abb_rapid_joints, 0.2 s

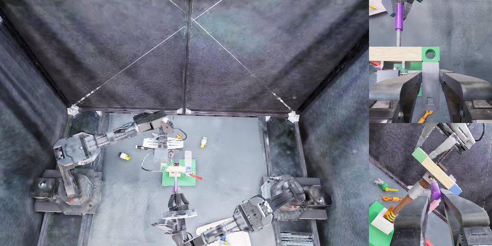R joints 26 45 -12 -92 108 76, -14 27 208, 96 19 19, 0 -71 70, 11. L joints 27 15 -13 -26 101 113, 93 80 235, -49 1 -87, -1 100 2, 22. Camera -214 17 1256, 43 -1 -90, 2 -100 3
T_ROB_R: MoveAbsJ [25.7,45.0,-12.4,-91.8,108.4,75.9], vmax, fine, tool0;
T_ROB_R: g_MoveTo 10.6;
T_ROB_L: MoveAbsJ [26.8,15.2,-13.2,-26.5,100.6,113.1], vmax, fine, tool0;
T_ROB_L: g_MoveTo 21.7;

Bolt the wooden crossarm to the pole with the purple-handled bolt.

T_ROB_R: g_MoveTo 0.0;
T_ROB_L: MoveAbsJ [28.2,16.2,-14.7,-27.2,101.4,114.3], vmax, fine, tool0;
T_ROB_L: g_MoveTo 0.0;
